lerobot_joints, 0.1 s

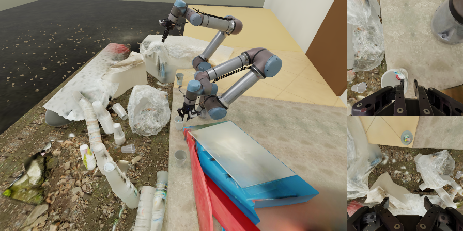R joints -71 -55 -111 -78 82 16, 379 -242 601, 47 2 -88, -3 100 0, 88. L joints 107 -133 153 -117 -94 -65, 167 364 272, 14 -1 -99, -98 13 -14, 27. Camera 192 1258 1171, 5 -72 -69, -100 -6 0
{"right_j1.pos": -71.3, "right_j2.pos": -54.7, "right_j3.pos": -110.6, "right_j4.pos": -77.8, "right_j5.pos": 82.5, "right_j6.pos": 15.6, "right_grip.pos": 100, "left_j1.pos": 106.9, "left_j2.pos": -133.1, "left_j3.pos": 153.3, "left_j4.pos": -117.4, "left_j5.pos": -93.6, "left_j6.pos": -64.9, "left_grip.pos": 31}

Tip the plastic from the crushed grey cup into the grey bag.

{"right_j1.pos": -71.3, "right_j2.pos": -54.7, "right_j3.pos": -110.6, "right_j4.pos": -77.8, "right_j5.pos": 82.5, "right_j6.pos": 15.6, "right_grip.pos": 100, "left_j1.pos": 106.5, "left_j2.pos": -131.0, "left_j3.pos": 155.3, "left_j4.pos": -121.4, "left_j5.pos": -93.6, "left_j6.pos": -65.2, "left_grip.pos": 0}
